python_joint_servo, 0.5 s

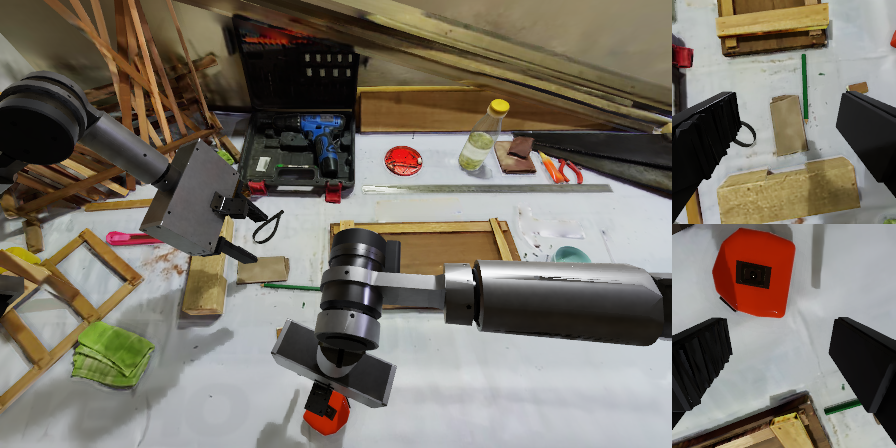R joints 28 93 -12 -63 127 71 -78, 267 38 74, -6 9 -99, 37 93 6, 71. L joints 0 55 -36 -73 -103 88 34, 478 170 156, -4 -45 -89, -100 9 0, 72. Camera 243 21 611, 50 1 -87, 1 -100 0
right.servo_j([0.485, 1.617, -0.206, -1.095, 2.223, 1.238, -1.359])
right.gripper.move(0.071)
left.servo_j([0.006, 0.967, -0.634, -1.274, -1.806, 1.539, 0.587])
left.gripper.move(0.072)

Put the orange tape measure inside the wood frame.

right.servo_j([0.543, 1.639, -0.271, -1.190, 2.367, 1.158, -1.162])
right.gripper.move(0.072)
